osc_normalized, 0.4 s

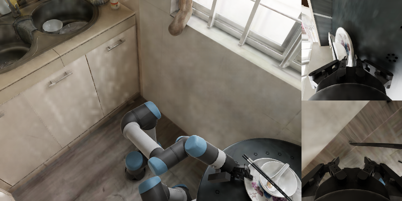R 325 -244 308, 0 1 -100, -66 -75 -1, 85. L 163 -301 731, 39 -75 -53, -25 47 -85, 22. Camera -330 -241 1693, 41 42 -81, 71 -70 0

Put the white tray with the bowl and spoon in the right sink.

[0.000, 0.000, 0.000, 0.000, 0.000, 0.000, -1.00, 0.010, -0.011, -0.006, 0.000, 0.000, 0.000, 0.47]
